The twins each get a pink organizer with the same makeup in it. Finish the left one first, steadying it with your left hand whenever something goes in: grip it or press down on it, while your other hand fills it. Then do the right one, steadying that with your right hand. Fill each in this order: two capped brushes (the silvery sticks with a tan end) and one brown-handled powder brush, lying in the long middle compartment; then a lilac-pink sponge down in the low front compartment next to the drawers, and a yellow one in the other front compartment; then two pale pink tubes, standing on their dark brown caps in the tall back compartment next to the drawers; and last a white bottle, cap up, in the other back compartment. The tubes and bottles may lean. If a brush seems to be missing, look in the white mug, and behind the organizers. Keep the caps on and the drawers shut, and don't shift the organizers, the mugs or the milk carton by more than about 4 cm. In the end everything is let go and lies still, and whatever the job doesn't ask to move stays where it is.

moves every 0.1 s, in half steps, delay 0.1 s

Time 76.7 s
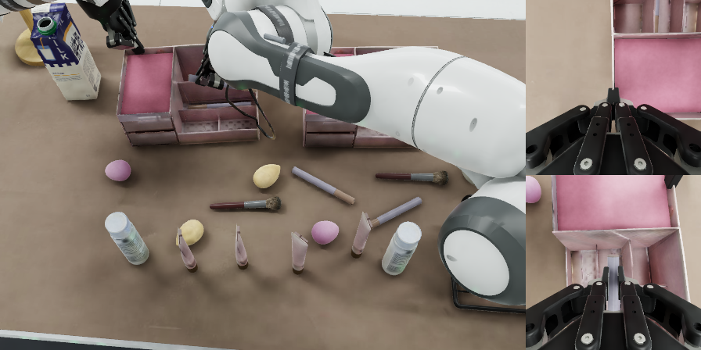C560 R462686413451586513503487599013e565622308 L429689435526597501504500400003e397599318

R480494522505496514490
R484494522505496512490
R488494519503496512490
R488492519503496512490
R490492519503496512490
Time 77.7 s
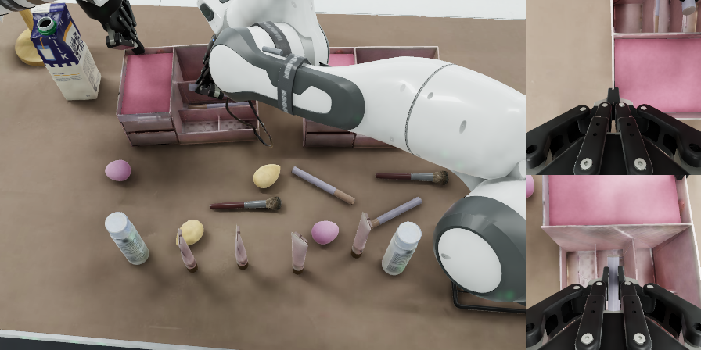C560 R461693413449585513503486599013e565625309 L429689435526597501504500400003e397599318

R489474517503496510490
R489474517503496510490
R492476519503496508490
R493482517503498506490
R493490511
R492500505
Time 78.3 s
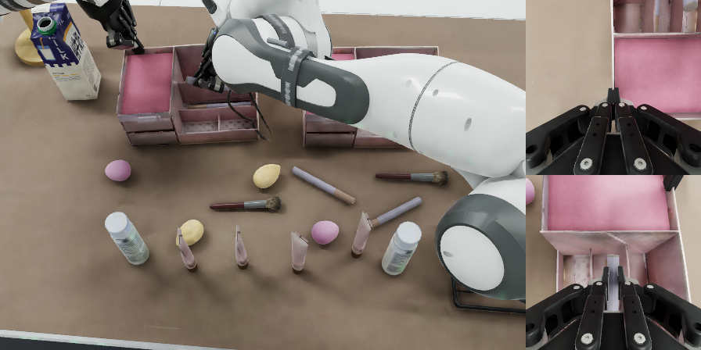C560 R460689415446583514502485599013e565626310 L429689435526597501504500400003e397599318

R494504501
R498504498
hold
R500498496
R500498496
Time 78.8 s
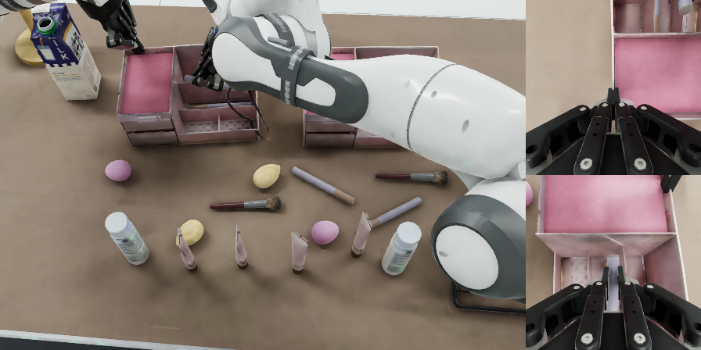C560 R459690416445583513502485599013e565628310 L429689435526597501504500400003e397599318

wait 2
R504500500
R504500500
R504500500
R506520497
R506540495
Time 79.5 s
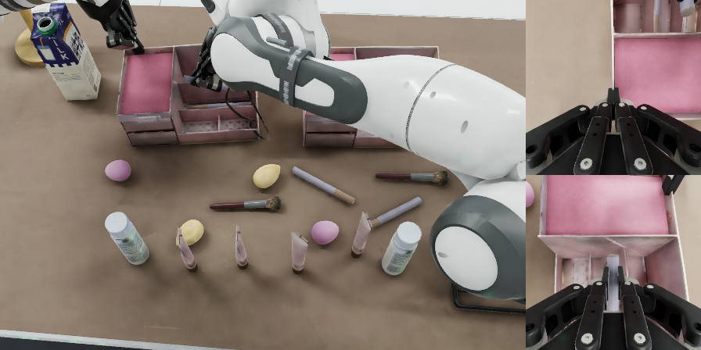C560 R459690415445583513501485599013e564628310 L429689435526597501504500400003e397599318

R503556494
R502566496
R500556498
R500544500
R500524500504500502514
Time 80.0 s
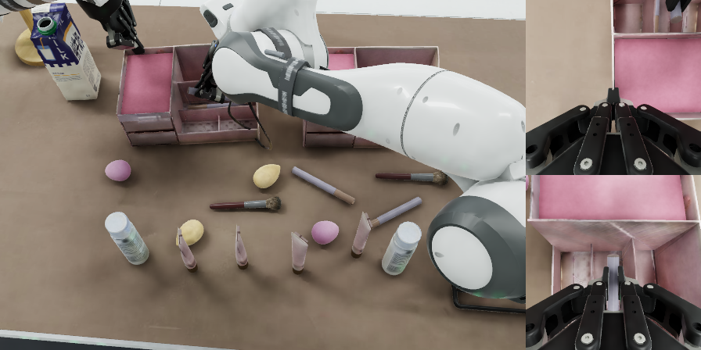C560 R460699415447584512501486599013e564630311 L429689435526597501504500400003e397599318

R498512500504500502508
R500504500504500502508
hold
hold
R500504498
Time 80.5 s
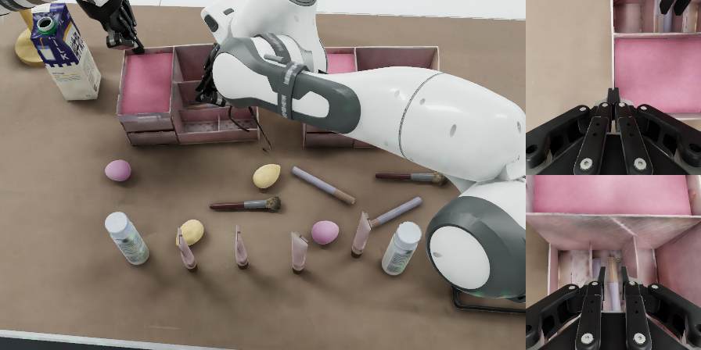C560 R459700415446583513501485599020e564630311 L429689435526597501504500400003e397599318

R500504496
R502502496
R502498496
R502496496
R502476496
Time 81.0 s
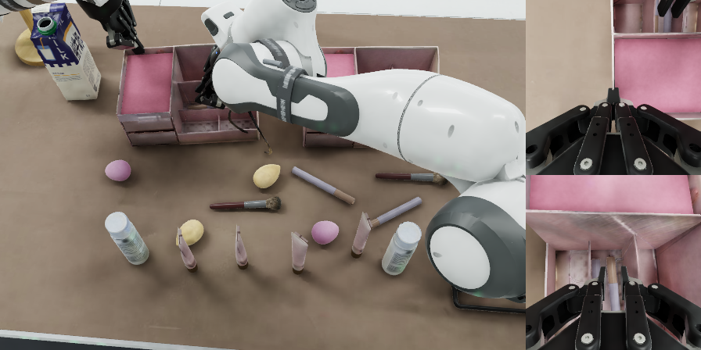C560 R459701415446583514501484599020e564630311 L429689435526597501504500400003e397599318

R502460496
R510446473495500492500
R517442448492500483500
R527462423490502473500
R536486408491504467500
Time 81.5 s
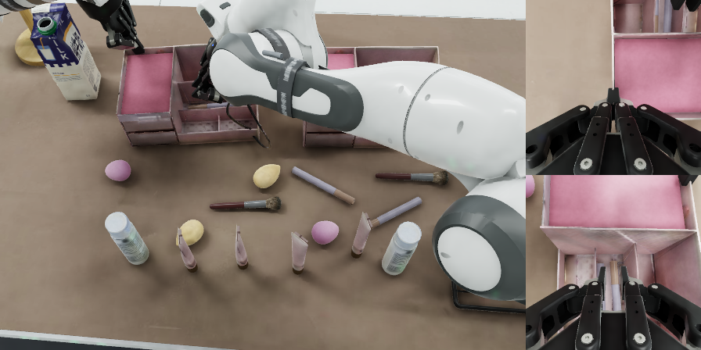C560 R459694412447584513499485599020e565625309 L429689435526597501504500400003e397599318

R542508404493506463500
R546524404493506463500
R548530405492506461500
R548528411493506463500
R546526414495506462508
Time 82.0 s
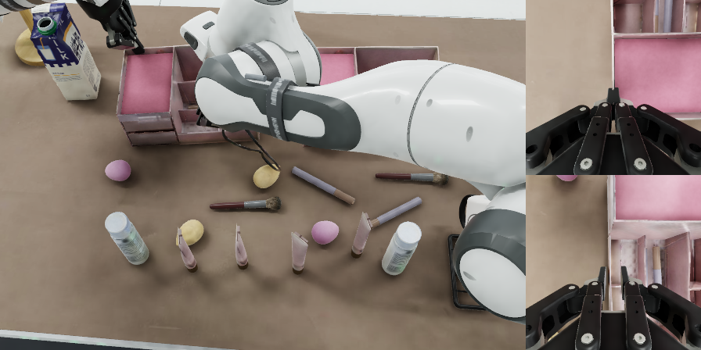C560 R464695392466594507497492600020e564611300 L429689435526597501504500400003e397599318

R545524416497506462508
R543524416497506464508
R541522416497506464505
R541520420497506464505
R538516428499506466500
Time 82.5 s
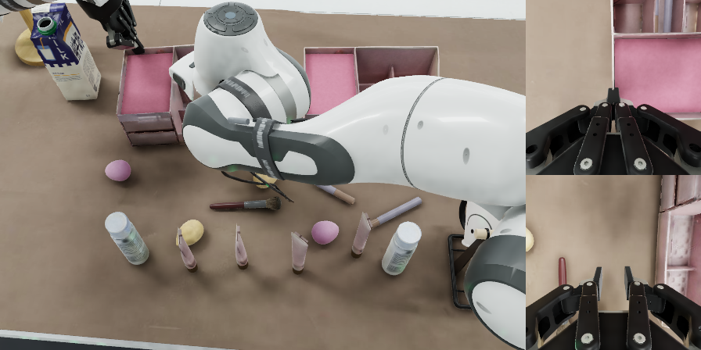C560 R469701376483598502496497600031e563605294 L429689435526597501504500400003e397599318

R531510447501506472500
R526508459502504476500
R525506470502504480500
R522504478502504482500
R519500484505504484500
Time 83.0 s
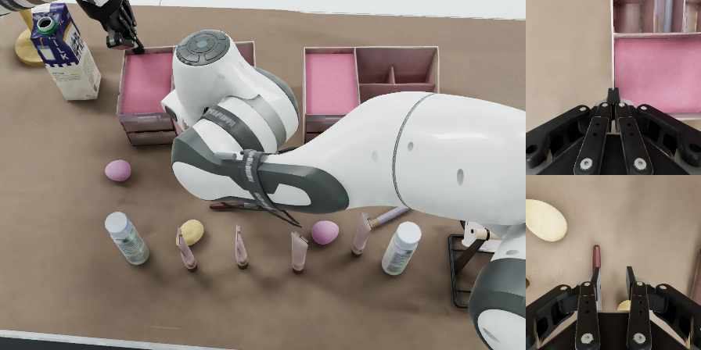C560 R473704364496600499496501600033e562602289 L429689435526597501504500400003e397599318

R517498488505504484500
R513496489505506486500
R513496491505506486500
R511496493505504488500
R513496493507504487500
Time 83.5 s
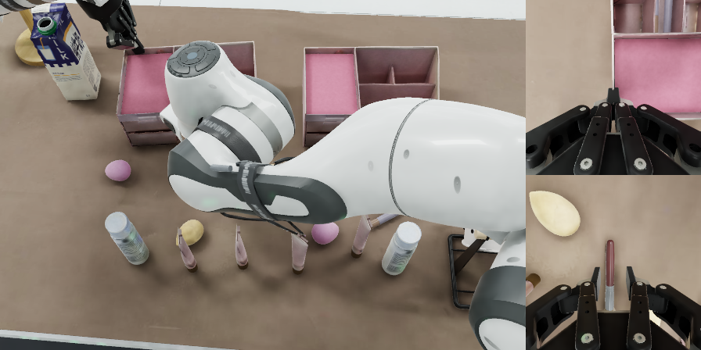C560 R475706360501600498497503600033e561601288 L429689435526597501504500400003e397599318

R510494499507504487500
R510492503507504489500
R507492507507504491500
R507490511507504493500
R507492511507504493500
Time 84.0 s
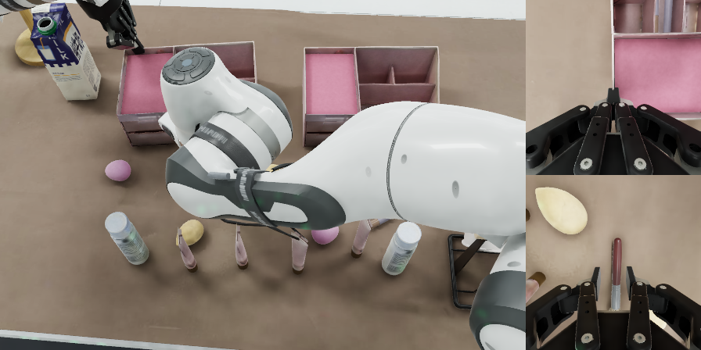C560 R475706358503600497497503600033e561601287 L429689435526597501504500400003e397599318

R505490512507504493500
R503492508505504493500
R500494504
R498496504
R497498506
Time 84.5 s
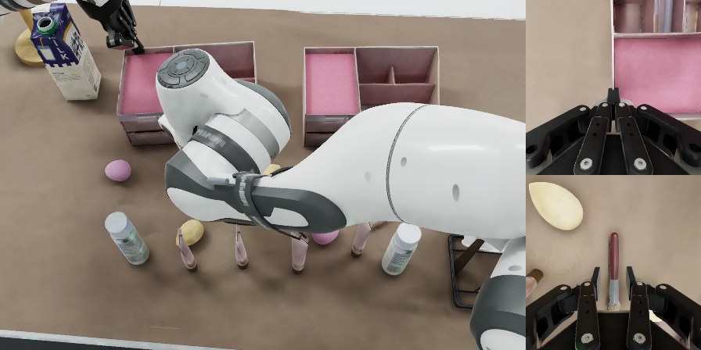C560 R477705359506600500499500600033e561600287 L429689435526597501504500400003e397599318

R497500506
R495500507
R494502505
R494504503
R494506503
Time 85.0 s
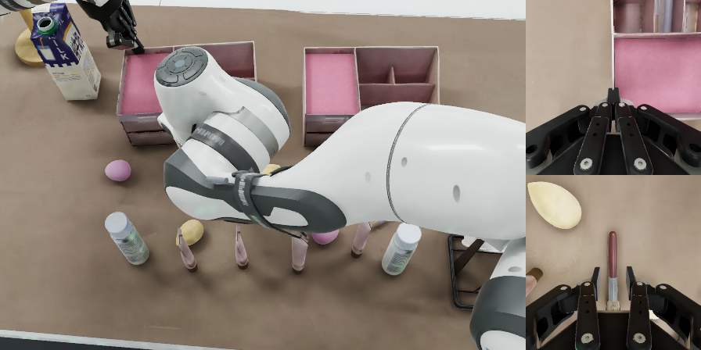C560 R477704359507600501499499600033e560600286 L429689435526597501504500400003e397599318

R494506503
R496506502
R496506500
R496504500
hold
hold
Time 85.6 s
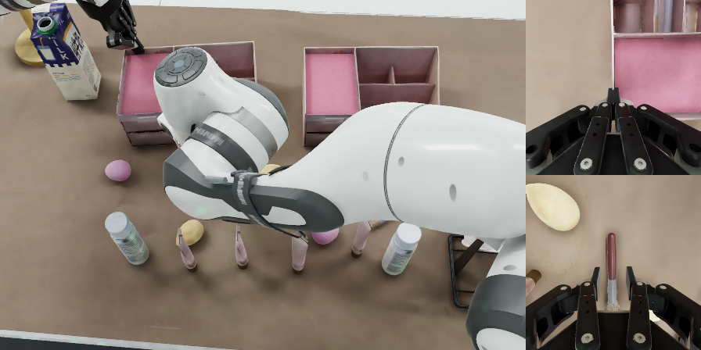C560 R476705360507600500499500600033e560601287 L429689435526597501504500400003e397599318

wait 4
R500520498
R500542500
R500552500
R498554502
R496540502
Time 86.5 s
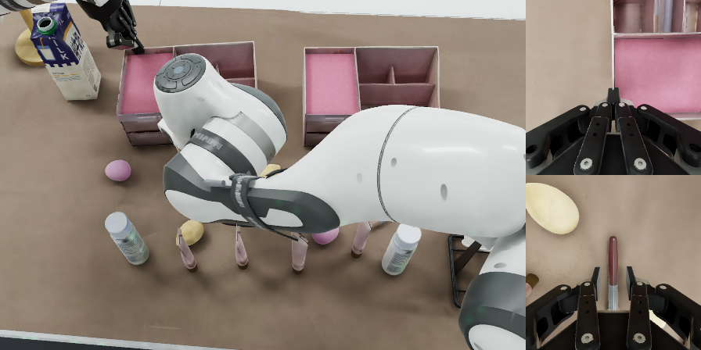C560 R476709359508600499499501600033e559603288 L429689435526597501504500400003e397599318

R498526502
R498516502
R498512504
R498508502
R500508502
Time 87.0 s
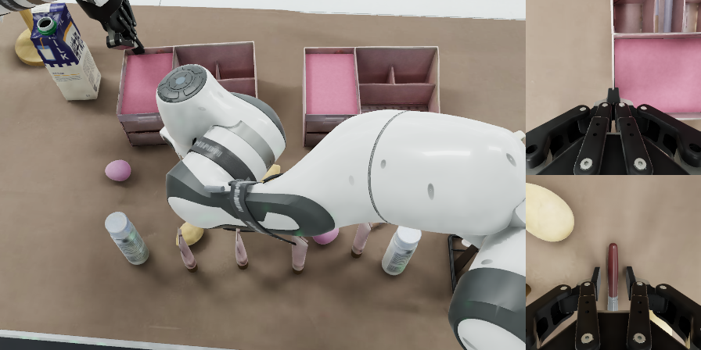C560 R476714359508600499498501600033e558605289 L429689435526597501504500400003e397599318

R500506502
R500506502
R500506502
R500506502
R502506500502500502466
R504504500500500502466
R506504499500500502468
